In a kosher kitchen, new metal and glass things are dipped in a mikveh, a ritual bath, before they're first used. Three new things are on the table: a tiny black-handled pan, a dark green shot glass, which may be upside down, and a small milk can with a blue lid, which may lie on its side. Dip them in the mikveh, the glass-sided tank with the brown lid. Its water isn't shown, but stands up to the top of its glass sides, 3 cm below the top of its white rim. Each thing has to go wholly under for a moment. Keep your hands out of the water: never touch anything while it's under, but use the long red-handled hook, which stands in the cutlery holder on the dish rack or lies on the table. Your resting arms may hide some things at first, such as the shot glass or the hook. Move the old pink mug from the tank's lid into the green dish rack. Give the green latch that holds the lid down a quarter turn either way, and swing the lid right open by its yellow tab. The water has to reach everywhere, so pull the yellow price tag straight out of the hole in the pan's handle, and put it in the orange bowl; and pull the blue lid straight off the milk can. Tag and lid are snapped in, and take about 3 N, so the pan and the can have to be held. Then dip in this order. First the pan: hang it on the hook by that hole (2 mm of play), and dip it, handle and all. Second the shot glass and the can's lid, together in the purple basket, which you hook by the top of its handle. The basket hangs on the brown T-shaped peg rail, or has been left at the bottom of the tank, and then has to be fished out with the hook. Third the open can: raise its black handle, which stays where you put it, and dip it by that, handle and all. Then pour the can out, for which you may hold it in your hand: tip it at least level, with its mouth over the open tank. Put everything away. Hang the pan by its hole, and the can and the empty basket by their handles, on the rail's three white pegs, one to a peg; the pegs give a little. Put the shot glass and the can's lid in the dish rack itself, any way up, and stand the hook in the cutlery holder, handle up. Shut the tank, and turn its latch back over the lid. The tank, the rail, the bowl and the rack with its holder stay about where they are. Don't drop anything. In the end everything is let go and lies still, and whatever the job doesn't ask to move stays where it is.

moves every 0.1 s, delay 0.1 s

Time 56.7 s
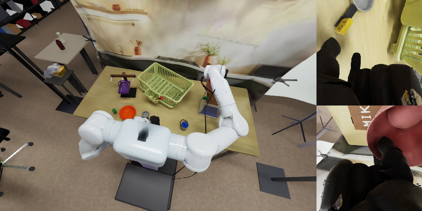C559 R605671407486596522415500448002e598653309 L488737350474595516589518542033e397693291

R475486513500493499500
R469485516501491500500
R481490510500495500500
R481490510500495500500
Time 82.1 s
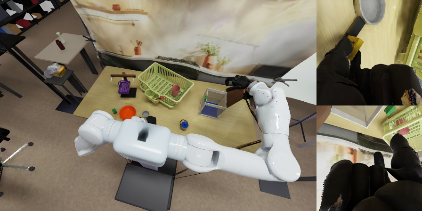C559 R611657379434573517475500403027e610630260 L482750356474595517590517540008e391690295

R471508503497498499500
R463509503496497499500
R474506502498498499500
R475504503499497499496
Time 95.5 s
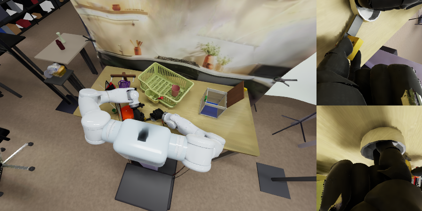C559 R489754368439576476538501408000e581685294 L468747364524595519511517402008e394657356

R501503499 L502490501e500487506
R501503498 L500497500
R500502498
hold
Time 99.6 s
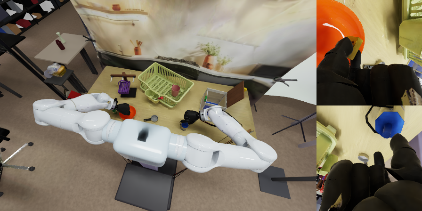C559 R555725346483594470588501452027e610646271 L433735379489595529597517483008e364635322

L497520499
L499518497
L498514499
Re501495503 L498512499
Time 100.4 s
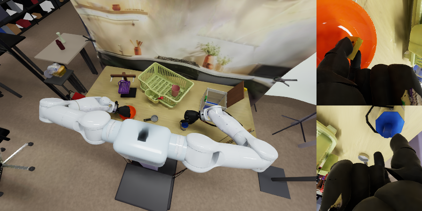C559 R555725346483594470588501452027e610645272 L432745379488595529597517485008e366638326

L499508499
L499505499499500500526
L499503499499500500526
L499501499499500500515
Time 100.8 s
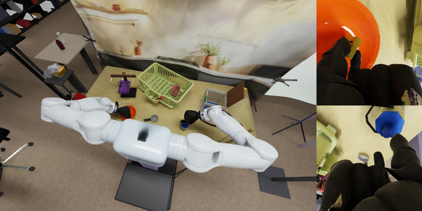C559 R555725346483594470588501452027e610645272 L432746379488595529597517485025e366639327

hold
hold
hold
hold
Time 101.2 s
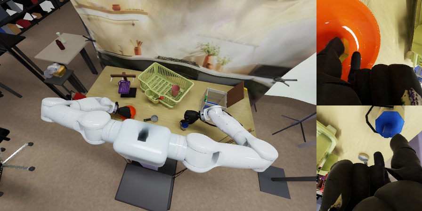C559 R555725346483594470588501452027e610645272 L432746379488595528597517484026e366639327

hold
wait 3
R501510503500501499500
R501517506
R501520505499501499500
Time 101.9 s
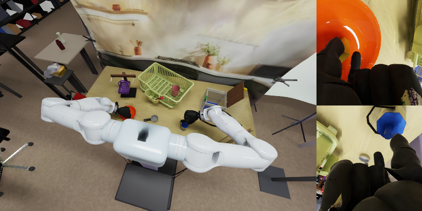C559 R555726347483594471587501451027e610646273 L432747379488595528597517484026e366639327

R501512503
R501510500
R501511500
R500511499
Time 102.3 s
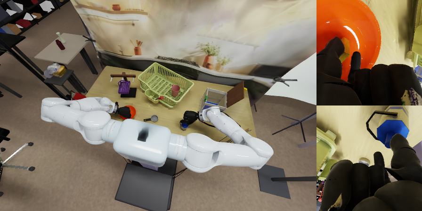C559 R555732348483594471587500450027e609648275 L432747379488595528597517484026e366639327

R500509500499501499500
R500508499
R499508498
R499509497
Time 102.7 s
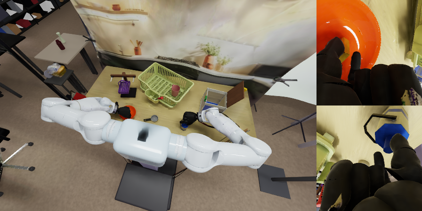C559 R555734348483594470586500450027e609649276 L432747379488595528597517484026e366639327

R500508498
R500505499500500500471
R500502499500500500471
R501501499500500500491
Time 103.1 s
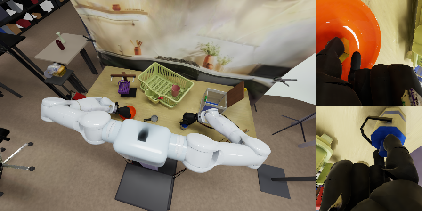C559 R555736348483594470586500450013e609650276 L432747379488595528597517484026e366639327

R501501500500500500491
R501501500500500499491
hold
hold
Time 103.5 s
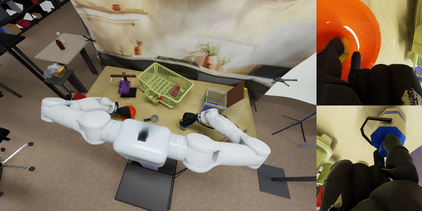C559 R555736348483594470586500450013e609650276 L432747379488595528597517484026e366639327

hold
hold
R501495500500503500491
R501490500500505500491
R500490502500510501491
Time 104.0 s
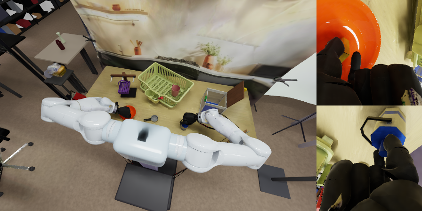C559 R555736347483594470585499447013e609649275 L432747379488595528597517484026e366639327

R498494504501514501491
R499498501500516500491 L500487500
R499498501500517501491 L501474500
R499498502500517501491 L509474500499497498500
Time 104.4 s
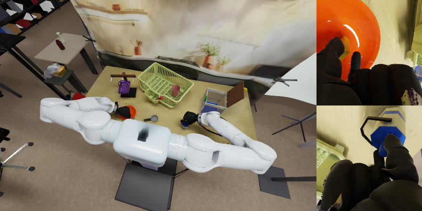C559 R556734349476594476569499427013e610646269 L431742378487595527597517484026e366638326

R499498501500517500491 L517481497496495496500
R498498501500517500491 L526492493493493494508
R497499501500516501491 L532500492491491492508
R497499500500510501491 L524503492493495495505
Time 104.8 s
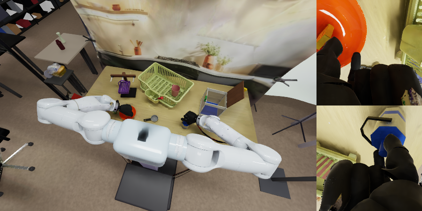C559 R557734351472594482550499413013e610643266 L439738377492598518599510493031e365637325

R498499500500510501491 L522504490492494495507
R499498502501514501491 L529505489490491493506
R497499500500510501491 L522505490493495495500
R497499499500510501491 L522505490493494495506
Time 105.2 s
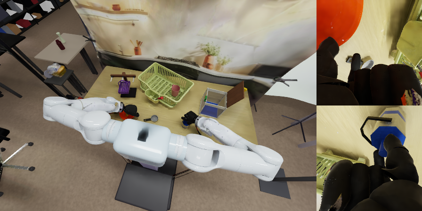C559 R557734351468594488533499406013e610642264 L451739373500600505600500503037e368641330

R499498502500515500491 L529505490490491494506
R497499500500510501491 L523504490492495495500
R496498501500510501491 L522504491493494495506
R499499503500515501491 L528506490490491494506
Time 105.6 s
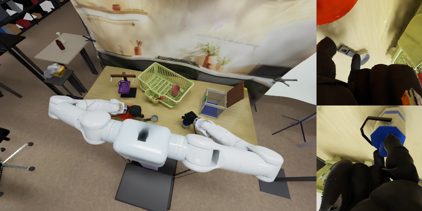C559 R558734352467594493517499401013e610642264 L460740370508600495599493513043e370644334

R496498501501509501491 L522505491493494495500e506514504
R496499501500509501491 L522504492493494495506e506515502
R499499503500515501491 L528505491490491493506
R496498502501510501491 L523503492493494495500
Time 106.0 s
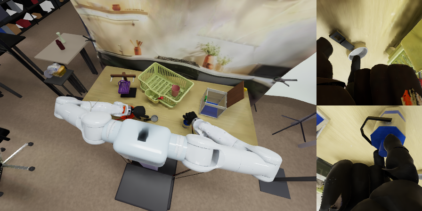C559 R559734353467594501495499400013e610643264 L473742366520596482595486528050e374651337

R495499501500510501491 L521505493493494496506
R499499503500515501491 L529504492491491493505
R496498502501510501491 L523503492493494495500
R496499502501510501491 L521504493493494496506
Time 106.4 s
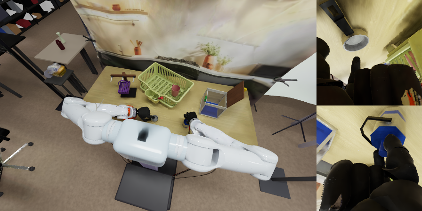C559 R559734354467594507478499402013e609647266 L482743363529592474591483538054e378657340

R498499503500514501491 L529504495490491493506
R496499502500509501491 L523503493493494495500
R497498503501510501491e496514501 L522503495493494495505
R500498504501515500491e494520502 L529503496490491493505
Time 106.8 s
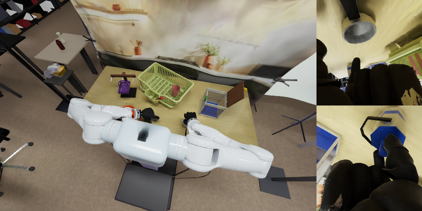C559 R559734354469594511464499407013e608650267 L491745361538587467585481549059e382662341

R496498503501510501491 L523502496493494495500e511518497
R496497503501510501491 L523502497493493495500e511519495
R500498504500515500491 L530503499490490494500
R497497504501510501491 L523502497493494495500
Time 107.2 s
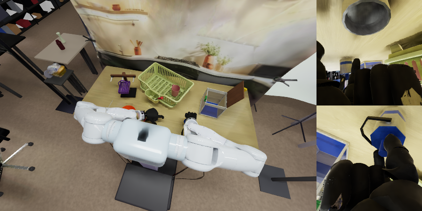C559 R560734355472594517446499416013e606658268 L502745360550578462577481561062e387670341

R498498504501510502491 L522501500494494495506
R502499504501515501491 L529502502490491493506
R500500502501512502491 L524500499493494495500
R501501501500512501491 L523501501493493496500
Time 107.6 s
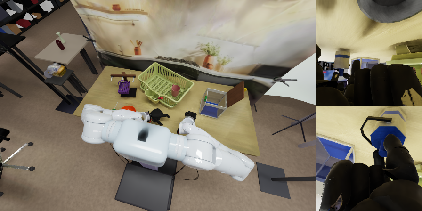C559 R560734356474594522433499426013e598671264 L513745360560568459569482571067e395677341

R503499504500515500491e465538490 L530501503490491493500
R500500503500512502491 L524499500493494494500
R501501502501512501491 L522501502493493496505
R503500504501514500491e468526499 L530501504491491494505
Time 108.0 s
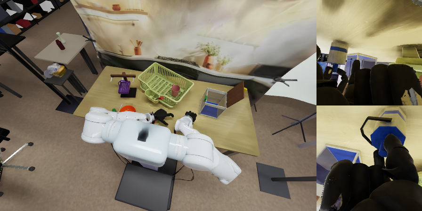C559 R561734357480594527420500441013e586683261 L524746361570558459558487581069e403684338

R499501502500510501491 L525499500494494494500e518517488
R500504502500504501491 L521501501494494495500e517516487
R501506502e482510491 L522502503492492495500
R501506502501501500491e476512488 L524500502492493495500
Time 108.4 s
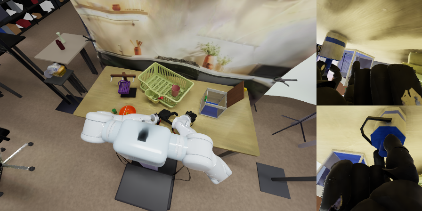C559 R561735358482594528415499447013e578689260 L535745361579546461548492587071e410690335

R501504499 L513501501496496498500
L510501501497497498505
Re482507492 L511501502496496497505
Re476509490 L512500501496497497500
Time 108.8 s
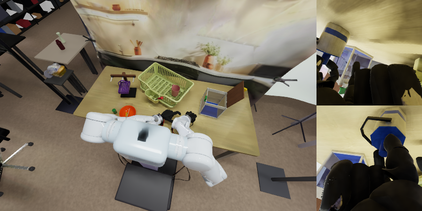C559 R561736358482594529415499448013e573692257 L540745362583541462543495590074e416693333

L509500500497497498500
L508500501498497499500
Re476508492 L507500500498498499500
Re469509489 L507500501498498499500
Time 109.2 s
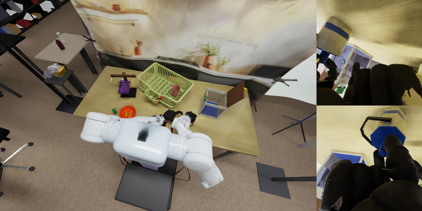C559 R561736358482594529415499448013e569693255 L544745362586537464540498592075e420695331

L507501501498498498500
L505500501
Re483504495 L502501500
Re483504495
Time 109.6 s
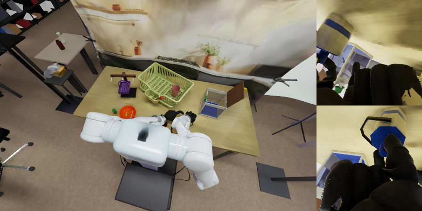C559 R561736358482594529414499448013e563695253 L547745362587534465538499593075e422696330

hold
hold
hold
hold
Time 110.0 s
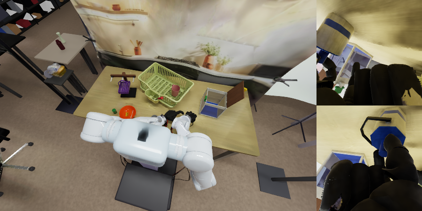C559 R561736358482594529414499448013e560696252 L547745362587534465538499593075e422696330

hold
hold
hold
hold
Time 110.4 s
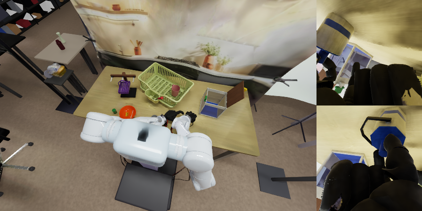C559 R561736358482594529414499448013e560696252 L547745362587534465538499593075e423696330

L508505495499496500500
L515509491498494500500
L517508488498495500500
L508505495499497501500
L508504496
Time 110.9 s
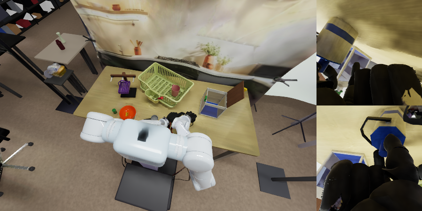C559 R561736358482594529414499448013e560696252 L552748359589534470531501595075e428698326

L509504497
L510502496
L505502497
L505501498
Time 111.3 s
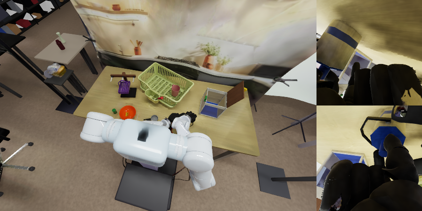C559 R561736358482594529414499448013e560696252 L555749358589534471530501595075e432699325

L506502498
L508501497
L507501497
L506501497
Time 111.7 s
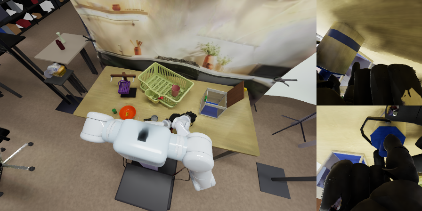C559 R561736358482594529414499448013e560696252 L557750358589534471530502595075e434699325

L503500498501500499460
L502500499501500499460
L500502500500500501460
L499502500500500501460
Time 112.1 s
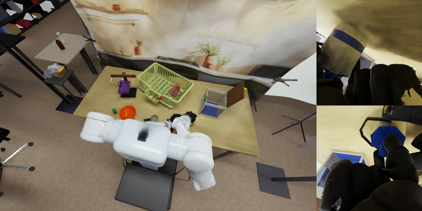C559 R561736358482594529414500448013e560696252 L559750357590533471530500595064e435699324

L499502500500500501460
L499502500
L499502500
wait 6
R499496500
R499490500
R499486501 L499502501
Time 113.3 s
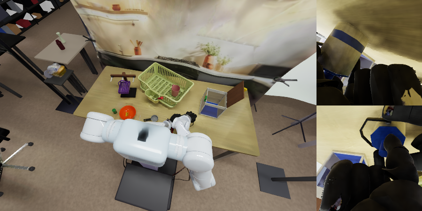C559 R561736357482594528414499449013e559696252 L559750357590534471531500595064e436699324

R500485502e489503500 L499501501
R500485502e487503499 L499501501
R502485501 L499502501
R503489502 L499502501
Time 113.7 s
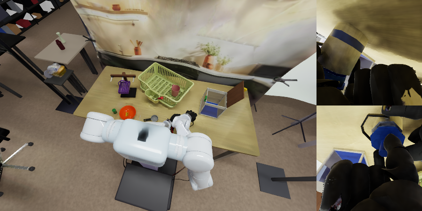C559 R560731357481594528415498448013e557697252 L559750357590534471531500595064e436699324

R503494502
R502497502
R502497502
R502497501
R503497501
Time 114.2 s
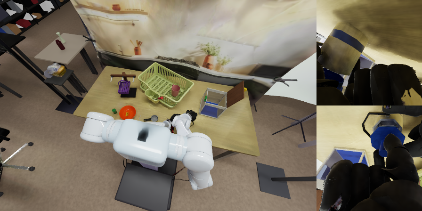C559 R560730357481594528414498448013e557697252 L559750357590534471531500595064e436699324

R502498501
R501499501
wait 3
R496489501503498500491
R492478502505495501491
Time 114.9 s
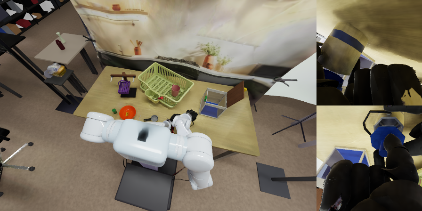C559 R561728358482594530415500448013e557697251 L559750357590534471531500595064e436699324

R486478503508491503491 L499501501500500500517
R482481504511489503491 L499501501500500500517
R481484503511488503491 L490499504500500500513
R480484503511487503491 L484493505
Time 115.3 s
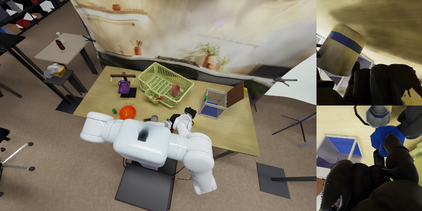C559 R554719360474588539422504437013e560694247 L558750357589535471531501595074e434699324

R482484502511488502491 L480491507
R482485502510488503491 L479488507
R484487502509489503491 L476487507500499501500
R486487502508491502491 L474487506500498503500
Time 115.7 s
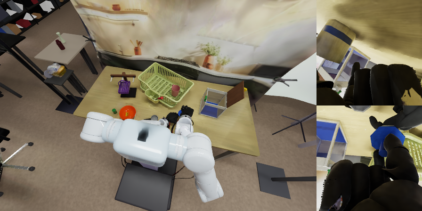C559 R546712362462579547434513426013e564689240 L548748360589536471530501595075e425698326

R483483504507488502491 L472488504500496506493
R481478506508485502491 L470491502500494509493
R487495504500493498491 L469492501501494511488
R492515502490501494491 L468493500501494512491
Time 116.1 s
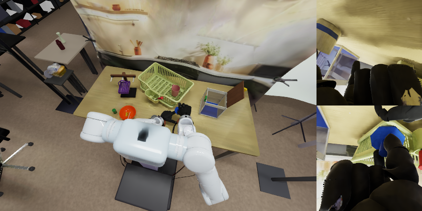C559 R539706364452574548447519417013e568687239 L535746363586547478522504597068e415695327

R491516502491501496491 L477494499501496509500e485497495
R491520502493503497491 L482493499501497507495e489498494
R492532499490506497491 L479495500500495508495
R491525498492504499491 L485495501501497505500
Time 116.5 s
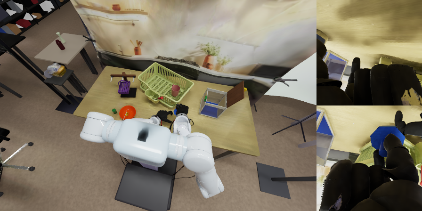C559 R537714364460583539444512418013e566691245 L524745363578560485514506599057e408694327

R492524499493504498491 L488495500501498504494
R492531499492506496491 L483497501501497507494
R489536498491506497491e475511510 L483496500501497507500e493499495
R489536497491506497491e474510509 L483495500501497507495e493504483
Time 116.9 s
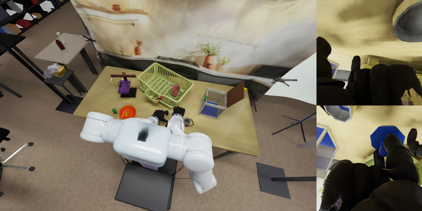C559 R534727364468589532437506422013e558696251 L516745364571569490508506600050e405692326

R491537497491506497491 L480497501500495507495
R491536498491506497491 L480498502500495507500
R494532499494504498491 L477498501500495509495e496507471
R495528499496502499491 L474497501500494510495e497507470
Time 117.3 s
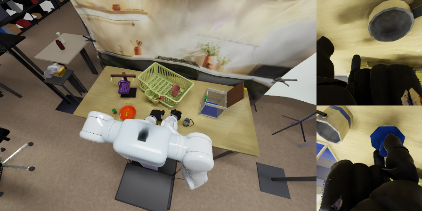C559 R532739363474593525431501427013e550699254 L507745365563577495501506600044e403694320

R498526498 L472497501500493510494
R498524499 L471497502500493511500
R499515499500500500522 L472497502501494511500e498502485
R499506499499500500522 L475497502501494509500e500503483
